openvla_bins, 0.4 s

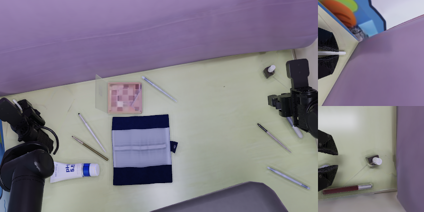R 376 -28 1073, 4 -17 98, 99 -13 -7, 21. L -460 -1 1122, -51 -39 76, 72 -68 13, 7. Camera 1127, 0 -19 -98

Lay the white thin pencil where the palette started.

163 118 137 132 165 136 60 126 127 138 128 128 129 57
